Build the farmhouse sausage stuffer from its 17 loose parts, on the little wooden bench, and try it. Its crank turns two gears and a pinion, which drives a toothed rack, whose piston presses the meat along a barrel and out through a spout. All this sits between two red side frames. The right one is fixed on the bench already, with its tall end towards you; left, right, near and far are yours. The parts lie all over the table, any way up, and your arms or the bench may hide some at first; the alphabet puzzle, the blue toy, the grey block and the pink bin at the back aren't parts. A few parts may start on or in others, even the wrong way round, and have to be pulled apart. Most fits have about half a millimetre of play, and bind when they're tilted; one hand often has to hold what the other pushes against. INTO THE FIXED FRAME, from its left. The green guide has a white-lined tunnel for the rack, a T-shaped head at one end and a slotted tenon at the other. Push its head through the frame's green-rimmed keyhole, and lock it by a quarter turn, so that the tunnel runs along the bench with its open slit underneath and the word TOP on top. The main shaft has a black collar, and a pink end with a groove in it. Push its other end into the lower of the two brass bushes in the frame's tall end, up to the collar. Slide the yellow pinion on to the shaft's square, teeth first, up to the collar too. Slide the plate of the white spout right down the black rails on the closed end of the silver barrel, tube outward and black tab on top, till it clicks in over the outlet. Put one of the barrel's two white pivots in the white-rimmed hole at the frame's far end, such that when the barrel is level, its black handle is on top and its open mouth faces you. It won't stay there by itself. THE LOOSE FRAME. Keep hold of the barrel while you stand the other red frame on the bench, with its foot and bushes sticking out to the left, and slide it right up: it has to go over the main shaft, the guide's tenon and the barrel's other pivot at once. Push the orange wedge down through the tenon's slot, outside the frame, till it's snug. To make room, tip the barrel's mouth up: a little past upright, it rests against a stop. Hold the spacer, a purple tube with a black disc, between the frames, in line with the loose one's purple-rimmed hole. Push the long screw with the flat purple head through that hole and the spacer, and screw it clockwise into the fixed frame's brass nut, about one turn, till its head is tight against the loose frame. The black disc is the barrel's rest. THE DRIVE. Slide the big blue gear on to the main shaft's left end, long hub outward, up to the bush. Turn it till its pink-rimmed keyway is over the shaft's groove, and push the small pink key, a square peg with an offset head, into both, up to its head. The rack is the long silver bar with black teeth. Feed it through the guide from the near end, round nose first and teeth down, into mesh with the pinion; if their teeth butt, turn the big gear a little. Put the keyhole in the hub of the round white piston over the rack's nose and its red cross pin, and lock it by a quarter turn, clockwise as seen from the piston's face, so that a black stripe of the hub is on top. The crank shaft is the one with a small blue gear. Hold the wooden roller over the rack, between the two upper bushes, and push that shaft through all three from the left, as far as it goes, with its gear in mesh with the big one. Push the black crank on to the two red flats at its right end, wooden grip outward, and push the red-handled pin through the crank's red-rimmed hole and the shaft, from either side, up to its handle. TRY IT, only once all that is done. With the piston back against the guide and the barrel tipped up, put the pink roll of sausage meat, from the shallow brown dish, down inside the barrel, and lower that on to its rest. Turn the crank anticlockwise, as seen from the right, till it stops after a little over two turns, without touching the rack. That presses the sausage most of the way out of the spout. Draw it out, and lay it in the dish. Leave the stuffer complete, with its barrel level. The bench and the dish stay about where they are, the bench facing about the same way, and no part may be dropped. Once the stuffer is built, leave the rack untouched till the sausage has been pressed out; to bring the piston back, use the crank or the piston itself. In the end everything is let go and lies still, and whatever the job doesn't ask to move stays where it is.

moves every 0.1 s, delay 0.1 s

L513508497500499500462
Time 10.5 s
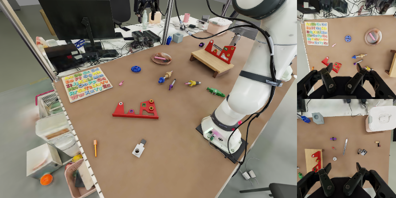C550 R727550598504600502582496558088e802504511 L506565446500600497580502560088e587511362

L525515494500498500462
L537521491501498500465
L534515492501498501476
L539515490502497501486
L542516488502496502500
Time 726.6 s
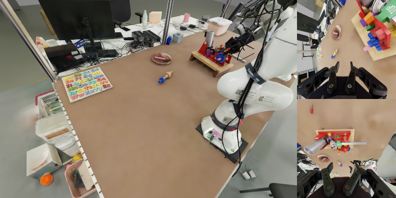C550 R689576494457587474553501415078e835502495 L645610456439579510580560505044e627506358

L462522485479509484500e482494490
L464520484481509482500e483494489
L466519485483510480500e483494488
L467517485485510479500e484494487
L468516486488510478500e484494487
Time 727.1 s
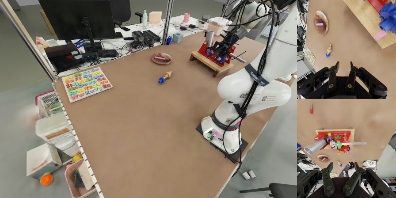C550 R689576494457587474553501415078e835502495 L631619451457589488590541482044e621505359

L469515487491510478500e485495486
L469513488493510478500e486495486
L469512489496510477500e487495485
L469510490498510477500e488495485
L469509491501510478500e489495484
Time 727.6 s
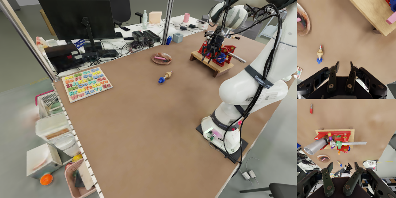C550 R689576494457587474553501415078e835502495 L618625448482596476594510468044e615505359

L468507493504509479500e490495484
L467506494507509480500e491495483
L465505494509508481500e492495483
L463504494511508482500e492495483
L462503494512507483500e493495483
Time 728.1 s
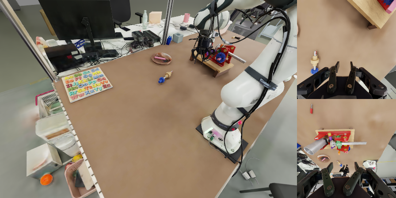C550 R689576494457587474553501415078e835502495 L606629447508597478589483458044e610504357

L461502494514507485500e494496483
L460502494515506487500e495496483
L459501493517505490500e496496483
L458501492517504492500e497496483
L457500491518504494500e498496483
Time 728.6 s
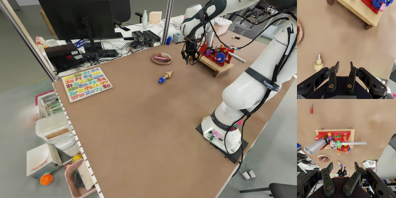C550 R689576494457587474553501415078e835502495 L592630447528596491580472447044e606504355

L456499490518503495500e499496483
L456499489518503497500e500496484
L455499487518502499500e501496484
L455499485518502501500e502496485
L457499484517501502500e504496485
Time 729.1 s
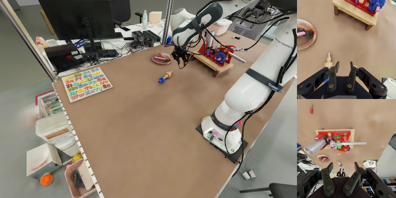C550 R689576494457587474553501415078e835502495 L575630445536593510575477438044e603504352

L459499482516501504500e505496486
L460499481515500505500e506496487
L460499480514500506500e507497488
L462500479513499507500e507497489
L463500478511499508500e508497489
